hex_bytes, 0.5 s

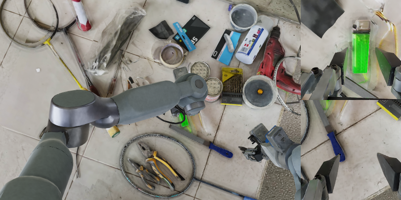R 300 1330 206, -31 90 31, 74 3 67, 56. L 110 1433 319, 0 100 0, 97 -1 26, 39. Camera 1452, 0 97 25, 100 0 0

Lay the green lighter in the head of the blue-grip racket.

8008008008008008007098098018378008008009B0
